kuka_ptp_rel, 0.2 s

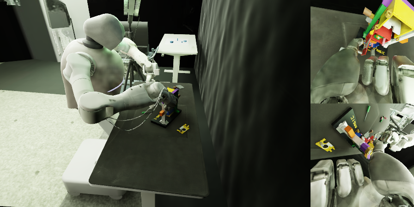R joints 73 -57 19 99 -71 27 -23, 464 -120 200, -22 54 -82, -95 6 29, 94, tips -67 -41 197, -70 -153 196, -28 -79 96, -7 -84 89, 10 -90 78. L joints 59 -63 14 107 122 -43 5, 424 129 139, 80 -46 -39, -58 -75 -32, 41, tips -46 69 196, -45 118 196, -25 77 97, -6 79 93, 13 85 83. Camera 473 -1095 816, -6 84 -53, 100 7 0

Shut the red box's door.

R: GRIP(95.0)
L: PTP_REL {A1 -0.44, A2 1.51, A3 -0.33, A4 -0.82, A5 -0.53, A6 0.76, A7 0.32}
L: GRIP(44.5)
